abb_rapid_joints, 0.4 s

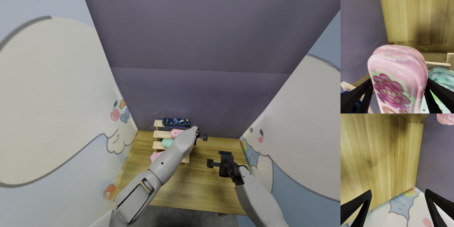R joints 17 -20 8 119 78 -24 64, 454 -247 235, 57 -7 -82, 81 -10 57, 88. L joints 30 3 -46 -69 -68 27 60, 664 -100 198, 47 -10 -87, -85 22 -49, 78. Torso joints -100. Base. Camera 156 57 932, 72 0 -69, -1 -100 -1
T_ROB_R: MoveAbsJ [16.9,-20.0,8.3,118.9,77.5,-23.8,63.6], vmax, fine, tool0;
T_ROB_R: g_MoveTo 88.5;
T_ROB_L: MoveAbsJ [30.2,3.0,-46.4,-68.8,-67.8,27.1,60.1], vmax, fine, tool0;
T_ROB_L: g_MoveTo 77.6;
Set_torso [-100.0];
Set_base [0.0,0.0,0.0];

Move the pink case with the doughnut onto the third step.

T_ROB_R: g_MoveTo 89.6;
T_ROB_L: MoveAbsJ [30.2,3.1,-46.5,-68.8,-67.8,27.1,60.1], vmax, fine, tool0;
T_ROB_L: g_MoveTo 90.0;
Set_base [0.0,0.1,0.0];
